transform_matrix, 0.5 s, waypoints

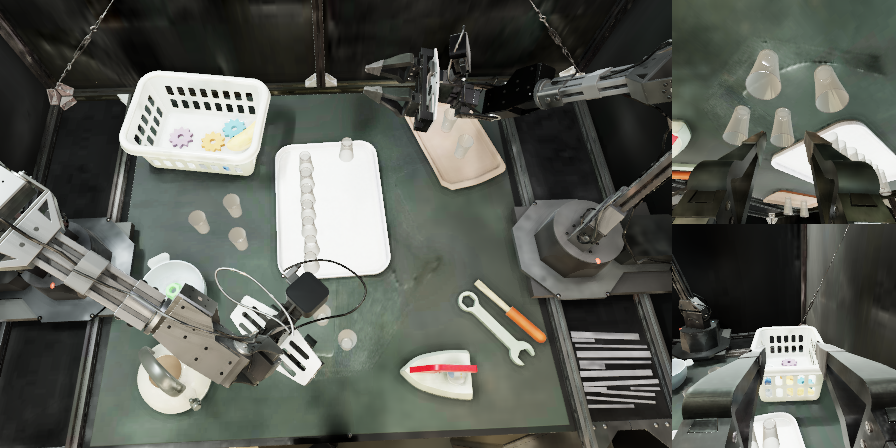R 232 -89 256, 14 98 17, 99 -15 1, 45. L -152 53 93, 31 -31 -90, 70 72 -1, 45. Camera -295 -3 842, 41 -2 -91, -5 -100 0
right matrix: -0.032 0.989 0.144 0.232 -0.165 -0.148 0.975 -0.089 0.986 0.007 0.167 0.256; gripper: 0.045
left matrix: -0.648 0.696 0.310 -0.152 0.620 0.718 -0.315 0.053 -0.442 -0.011 -0.897 0.093; gripper: 0.045

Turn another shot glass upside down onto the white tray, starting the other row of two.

right gripper: 0.046
left matrix: -0.637 0.704 0.314 -0.114 0.625 0.710 -0.323 0.013 -0.450 -0.009 -0.893 0.041; gripper: 0.046
